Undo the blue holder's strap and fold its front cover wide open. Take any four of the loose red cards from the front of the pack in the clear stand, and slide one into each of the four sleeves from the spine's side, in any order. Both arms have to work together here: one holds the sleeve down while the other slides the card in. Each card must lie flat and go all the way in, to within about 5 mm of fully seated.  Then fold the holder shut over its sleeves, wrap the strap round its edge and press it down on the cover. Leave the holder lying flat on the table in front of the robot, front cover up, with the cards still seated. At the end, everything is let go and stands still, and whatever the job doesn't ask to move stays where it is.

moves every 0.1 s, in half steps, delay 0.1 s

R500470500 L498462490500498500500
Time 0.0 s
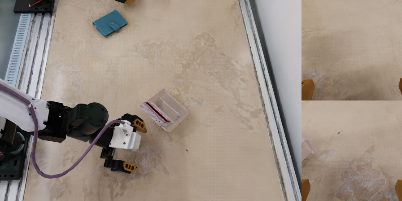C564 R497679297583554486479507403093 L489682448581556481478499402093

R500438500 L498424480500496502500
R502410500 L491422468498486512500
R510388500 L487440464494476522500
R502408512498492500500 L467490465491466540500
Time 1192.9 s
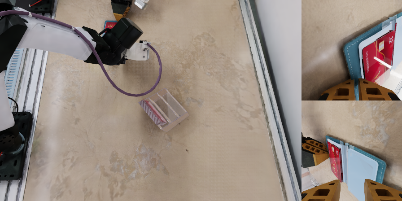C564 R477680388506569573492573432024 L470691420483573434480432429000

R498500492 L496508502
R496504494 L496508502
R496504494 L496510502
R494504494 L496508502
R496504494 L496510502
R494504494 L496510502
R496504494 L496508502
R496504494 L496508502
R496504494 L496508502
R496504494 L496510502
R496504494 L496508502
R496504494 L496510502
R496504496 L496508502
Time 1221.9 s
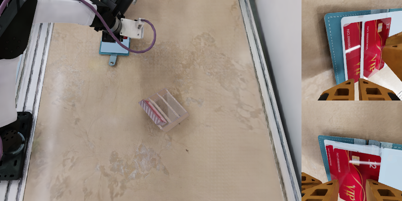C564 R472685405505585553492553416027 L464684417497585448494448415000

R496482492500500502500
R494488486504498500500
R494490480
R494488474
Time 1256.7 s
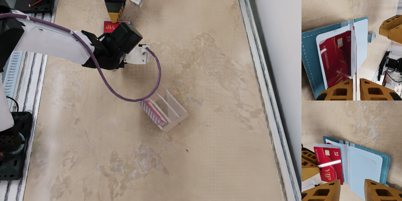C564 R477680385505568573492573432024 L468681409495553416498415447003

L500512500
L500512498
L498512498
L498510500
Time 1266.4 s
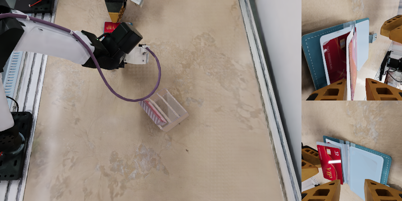C564 R477680385505568573492573432024 L468681409495554416496416446016

hold
L500504502
L502512504500500498500
L502514506
L504518506
L500518510500502502500
L498520512500502504500
L498520516
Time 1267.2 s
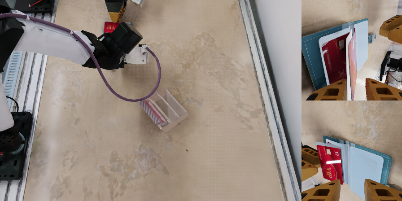C564 R477680385505568573492573432024 L468681410496554416494416447016

L496522518502500508500
L496520518502500508500
L496518518502500508500
L498508516502502506500
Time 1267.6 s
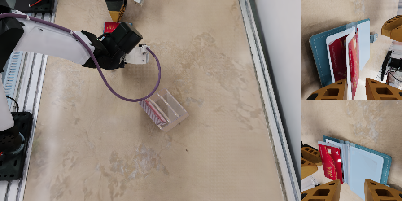C564 R477680385505568573492573432024 L468682411496553416494416447016

L500498516
L500492514
L502490514
L500494510
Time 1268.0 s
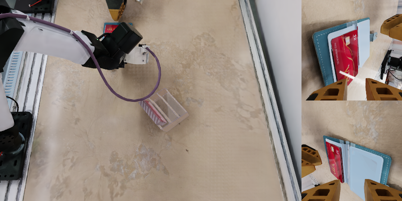C564 R477680385505568573492573432024 L468681413496553416494415447016

L502496508
L502500506
L504502504500500502500
L504502504
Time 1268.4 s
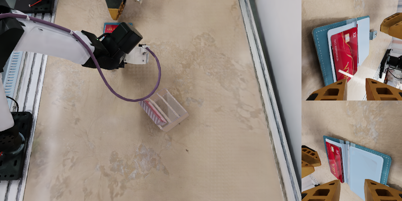C564 R477680385505568573492573432024 L468681413495553416495415447016

L504502504
L504502504
L504502504
L504502504
L504502504
L500504502
L498506502
L496506500
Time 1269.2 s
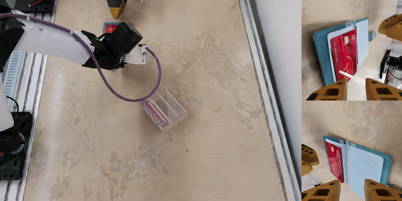C564 R477680385505568573492573432024 L469680413495553416494415447016

L496506500
L496506500
L498506500
L498506500
L498506500
L498506500
L498506500
L498506500
L498504500
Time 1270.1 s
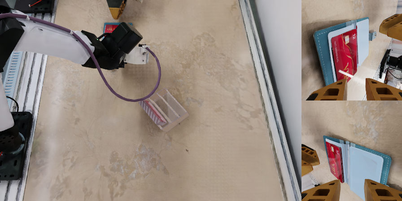C564 R477680385505568573492573432024 L468680413495553416495415447016

hold
hold
hold
L498500496510498498500
L494500492518498498500
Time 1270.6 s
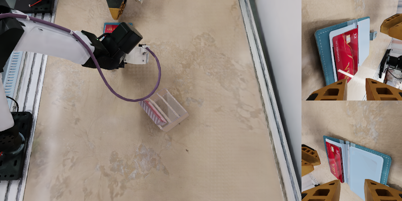C564 R477680385505568573492573432024 L468681413494553416496415447016

L492498486526498496494
L492496484530500493494
L492500480538498491495
L492508480546496491500
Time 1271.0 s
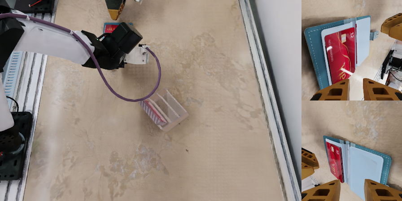C564 R477680385505568573492573432024 L467679411494560420496420441010

L494514476554496489500
L498514476558494489500
L500518482560492489500
L508514490556490487500
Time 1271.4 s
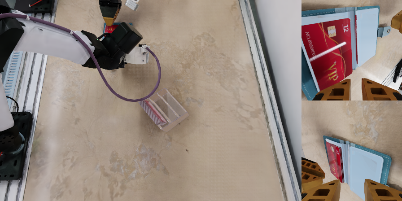C564 R477680385505568573492573432024 L463681405491575435494434425008

L514506496548488487500
L516502500542488487493
L514500502538490489493
L512500500536492489500
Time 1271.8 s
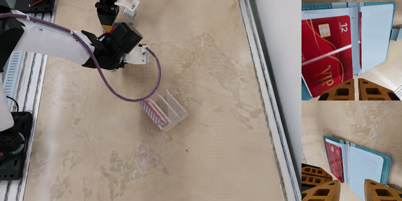C564 R477680385505568573492573432024 L462683402492587451493451413000

L508504500536492489500
L508508502532492491500
L508510508524492492500
L512508512518492492500
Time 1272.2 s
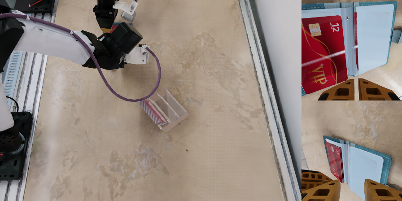C564 R477680385505568573492573432024 L462683400494592461492461408000

L512506510512494492500
L514502506508496490500
L514502504508496490500
L514502504508496490500
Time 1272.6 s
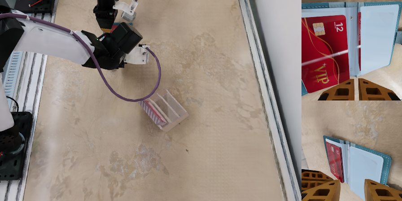C564 R477680385505568573492573432024 L462683400494593463493463407000

L514502504508496490500
L514502504508496490500
L514502504508496490500
L512502502506498490500
L510500500504498492500
L508498500502500494500
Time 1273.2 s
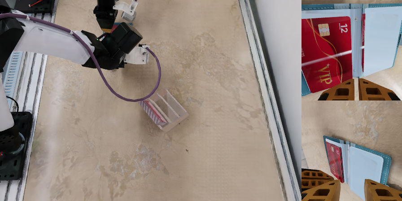C564 R477680385505568573492573432024 L462684401496594466494466406000

L508498500
L508498498
L506496498
L506496498
L506496498
L506496498
L506496498
L506496498
L506496498
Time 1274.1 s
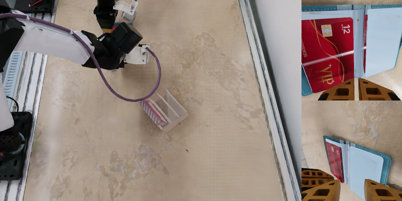C564 R477680385505568573492573432024 L463684401496594467494467406000

L504496496
L504496498
L502498498
hold
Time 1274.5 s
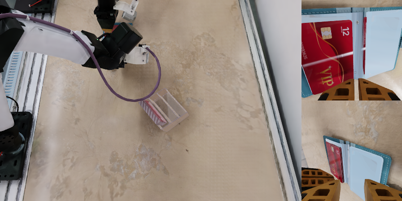C564 R477680385505568573492573432024 L463684401497594467493467406000

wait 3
R500502498 L504504496500498498500
R500504496502498498500 L506512492502498496500
R500506494 L508518490
R498508492 L506522488
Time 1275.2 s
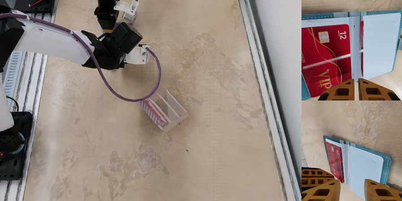C564 R477680385505568573492573432024 L464684400500594467492467406000

R498512490 L500530494504498502500
R496512490 L494538500506498506500
R498510492 L492540504506498506500
R498510492 L490540506506496508500
